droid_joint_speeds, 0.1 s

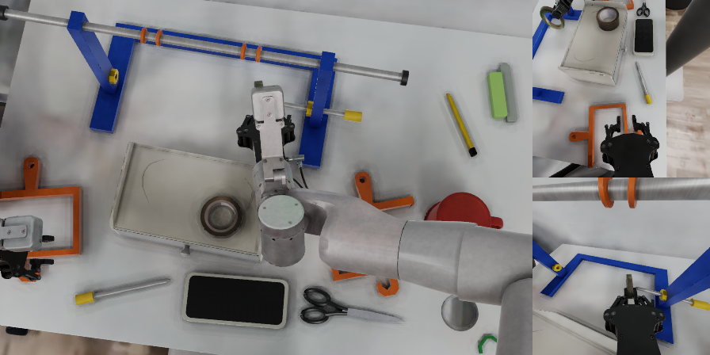R joints 65 11 -106 -88 93 -9 -63, 505 69 71, 83 22 -51, 24 -97 -1, 12. L joints -10 107 56 -105 -39 -16 -42, 244 374 58, 13 -52 -84, -98 -19 -3, 28. Camera 129 14 1100, 25 3 -97, 13 -99 0

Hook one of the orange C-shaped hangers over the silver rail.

[0.00, 0.00, 0.00, 0.00, 0.00, 0.00, 0.00, 1.00, 0.02, -0.02, -0.05, 0.02, 0.04, 0.06, -0.01, 0.59]
